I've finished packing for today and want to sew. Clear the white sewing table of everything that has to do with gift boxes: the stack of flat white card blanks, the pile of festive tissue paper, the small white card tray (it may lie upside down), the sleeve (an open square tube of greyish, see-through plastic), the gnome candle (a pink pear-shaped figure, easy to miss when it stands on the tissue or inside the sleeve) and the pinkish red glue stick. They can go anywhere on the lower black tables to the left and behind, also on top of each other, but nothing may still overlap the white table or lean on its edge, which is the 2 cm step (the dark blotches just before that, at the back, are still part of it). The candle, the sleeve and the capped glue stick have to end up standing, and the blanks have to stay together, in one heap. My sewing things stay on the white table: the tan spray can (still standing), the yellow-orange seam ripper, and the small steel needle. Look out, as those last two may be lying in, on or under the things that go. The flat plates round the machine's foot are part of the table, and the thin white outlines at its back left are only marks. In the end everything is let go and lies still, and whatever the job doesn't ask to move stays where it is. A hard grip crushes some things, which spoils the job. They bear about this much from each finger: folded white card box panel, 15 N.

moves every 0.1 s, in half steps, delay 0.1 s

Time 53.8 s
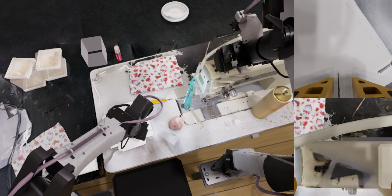C565 R558622337488588545597500525094 L479690302506598519594500467017

L487518489
L487516489
L487518489
L491514490
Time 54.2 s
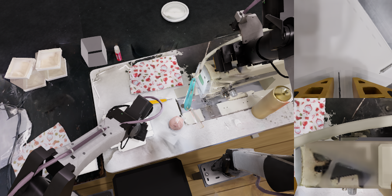C565 R558622337488588545597500525094 L478691302506598518594501467017

L496506494
L498504496
L498504496
L498504496
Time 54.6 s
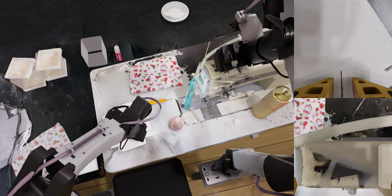C565 R558622337488588545597500525094 L478692302506598518594500466017

L498504496
L498504496
L498504496
L498504496
L496504496
L496504496
L496504496
L496504496500500502495
L498506496500500502495
L498506496498500502494
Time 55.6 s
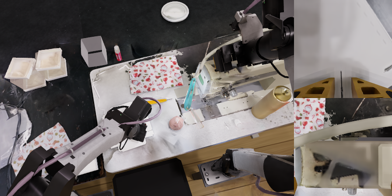C565 R558622337488588545597500525094 L478692302507598519594500466012

L498506494498500502495
L498506494498500502495
L496506494498500502495
L496506494498500502495
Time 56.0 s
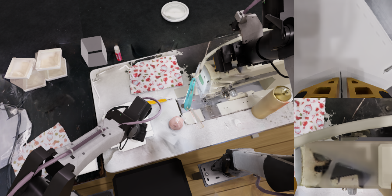C565 R558622337488588545597500525094 L478692302507598519594500466001

L496506494
L496506494
L496506494
L496506494
L496506494498500502507
L496506494
L496506494
L496506494
L498484494
L498460496
L509434510500508500500
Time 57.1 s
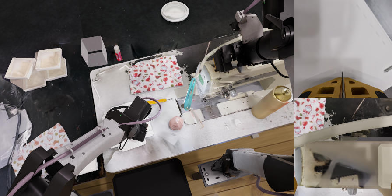C565 R558622337488588545597500525094 L477691299504599514594501466001

L526410533508516494500
L560412573521538483500
L576432592527556478500
L582460591525570478500
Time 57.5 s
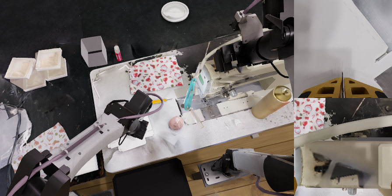C565 R558622337488588545597500525094 L481683306510598518589500454001

L583478589521578481500
L581486581521578483500
L581486579523574481500
L570496558519558485500
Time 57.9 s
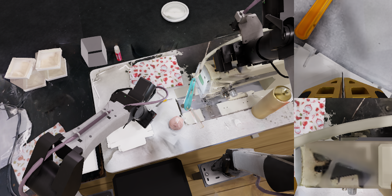C565 R558622337488588545597500525094 L491686318524595519567498426001

L559508545515544487500
L546512529511526489500
L539514524510516491500
L533506518508508492500
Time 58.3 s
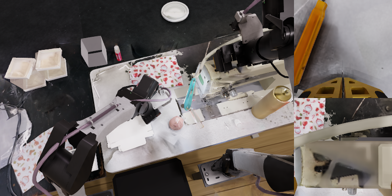C565 R558622337488588545597500525094 L496692322530594519554500416001

L529506510504506494500
L522500505502504494500
L518498503
L516498501
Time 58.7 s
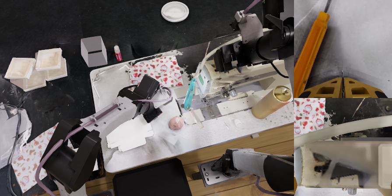C565 R558622337488588545597500525094 L498693324531593520554500416001

L516498499
L518498499
L518498499
L514498501
L512498501
L510498501
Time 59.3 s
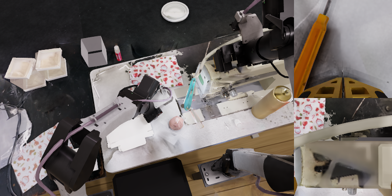C565 R558622337488588545597500525094 L498693324532592520553500415001

L508498502
L506500502
hold
hold
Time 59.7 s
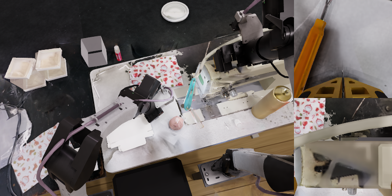C565 R558622337488588545597500525094 L499693324533592520553499415001

hold
hold
L500500500500500502515
L500500500500500502515
L500494502502500500509
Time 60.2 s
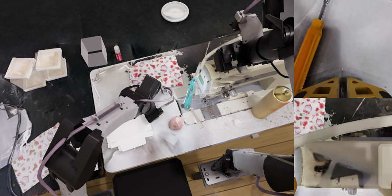C565 R558622337488588545597500525094 L500694323533592519552499415015

L496494504
L490468503
L482444499
L473416492500480502505
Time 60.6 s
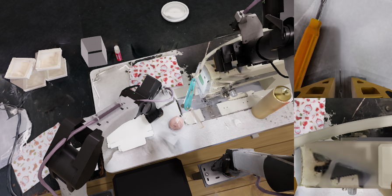C565 R558622337488588545597500525094 L499694322531594516552497415015

L471388492502462500505
L472392494502428500511
L473414492500402502509
L471446480494382504511
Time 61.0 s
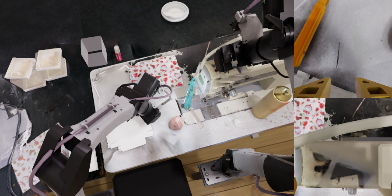C565 R558622337488588545597500525094 L494684317523596517571496430028

L468462474490372507507
L469466476490366507507
L473462482494364504500
L483466487498364500508
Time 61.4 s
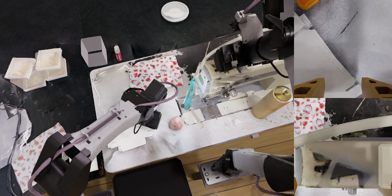C565 R558622337488588545597500525094 L490683309504599513598498481038

L489480485496362500506
L499496480492362496512
L507510480490364493510
L515516477487368491509
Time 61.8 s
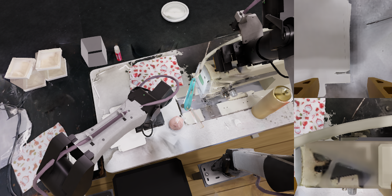C565 R558622337488588545597500525094 L491683304496600507586500550054

L523516475487372487505
L525512478489388487500
L523510481489404487500
L513506485491428490500
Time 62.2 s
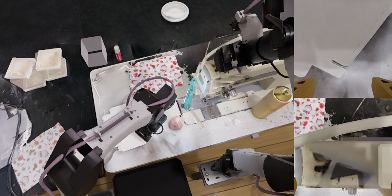C565 R558622337488588545597500525094 L494686301499600500554501584057

L509506487494448494500
L503504490496468498500
L500504492498480500500
L498504494498488500500
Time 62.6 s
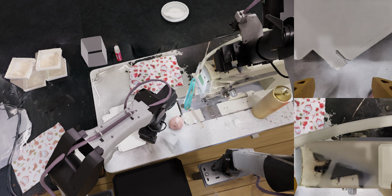C565 R558622337488588545597500525094 L495686300502600498537501593057

L496504496500492500500
L496504496500494500500
L494504496
L492504494
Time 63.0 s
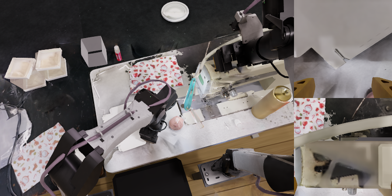C565 R558622337488588545597500525094 L495686300502600498534501594057

L496502496
hold
L498496500
L500496500
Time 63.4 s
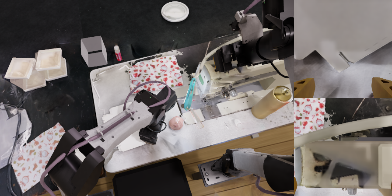C565 R558622337488588545597500525094 L495687299502600497533502594057

L500494500
L500494502
L500494502
L500506502
L502516502
L500526500
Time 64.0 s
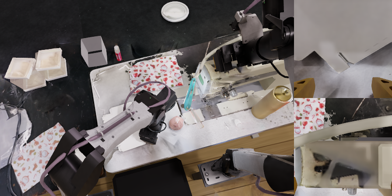C565 R558622337488588545597500525094 L495688300503600498533501594057

L500534498
L498538496
L498540494
L496534494494500504500
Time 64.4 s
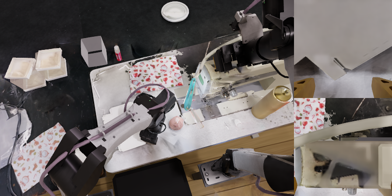C565 R558622337488588545597500525094 L496691300504600500533498594057

L496526494494500504500
L496520494496500504500
L496518496
L496518494496500504500
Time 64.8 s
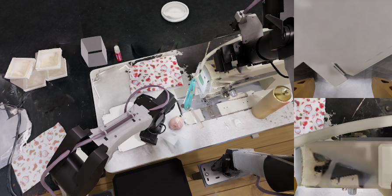C565 R558622337488588545597500525094 L495693300504600500533499594057

L498516496
L498514496
L500510496
L500504498
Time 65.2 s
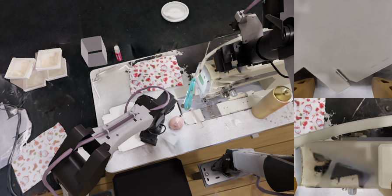C565 R558622337488588545597500525094 L495694300503600498533501594057

L500504498
L500504498
L500504498
L500504498
L500504498
L500504498
L500504498
L500504498
hold
L488502507
L475498516
L456496529
L436496542
L417496555
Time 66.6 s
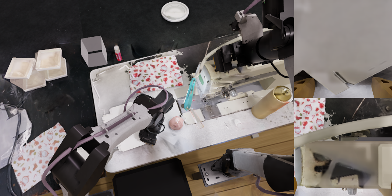C565 R558622337488588545597500525094 L491694303505600497532501595057

L411496557
L407496560502504506500
L429496544502504506500
L427496546502504508500
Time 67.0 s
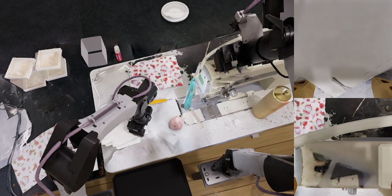C565 R558622337488588545597500525094 L481694310507600496532501595057

L419496551502504508500
L406496564504502508500
L421498553505502510500
L423498551505504510500
